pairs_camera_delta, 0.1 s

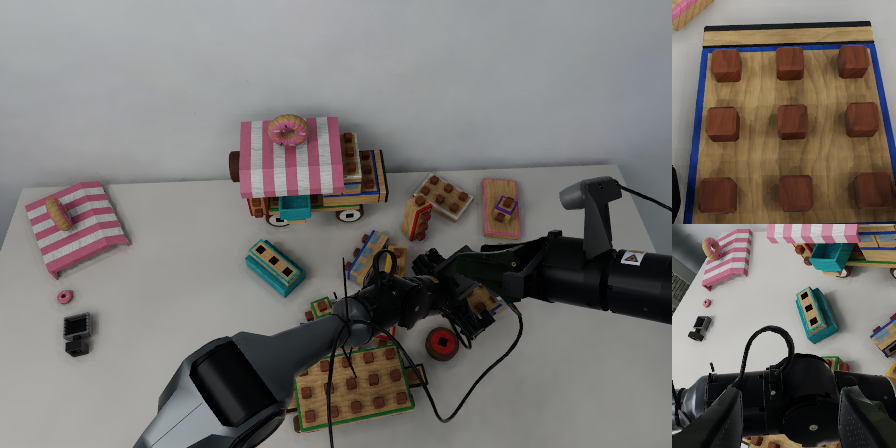R 155 38 540, -71 -9 70, 70 -13 70, 41. L 212 109 826, 61 6 79, 52 72 -46, 99. Camera 800, 0 -54 -84

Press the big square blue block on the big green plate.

R: position x=+0 y=+0 z=+0 grip=+1 | L: position x=-1 y=+1 z=+1 rotation rx=-0.5 ry=-0.4 rz=+0.0 grip=+1
